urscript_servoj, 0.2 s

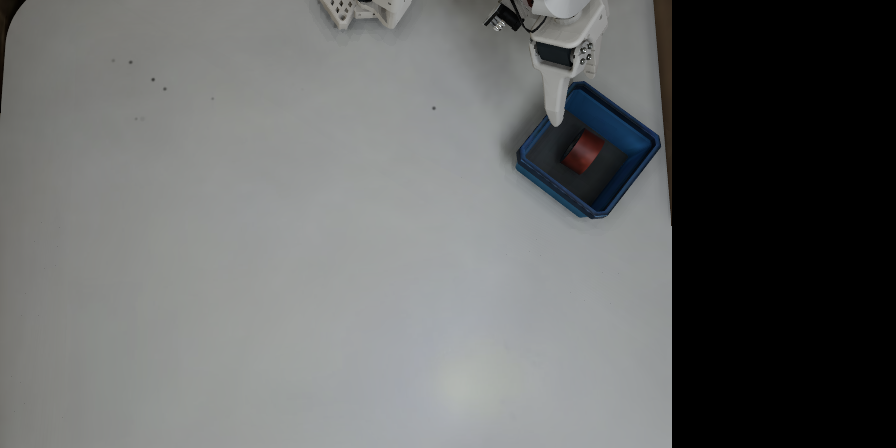R joints -55 -17 18 58 -89, 147 192 122, 31 43 -85, -80 60 1, 51. Camera 381 -44 713, -18 0 -98, 4 100 -1
servoj([-0.9532, -0.3054, 0.3076, 1.0038, -1.5500])
rq_move(141)

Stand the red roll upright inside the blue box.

servoj([-0.9539, -0.3371, 0.3285, 1.0163, -1.5415])
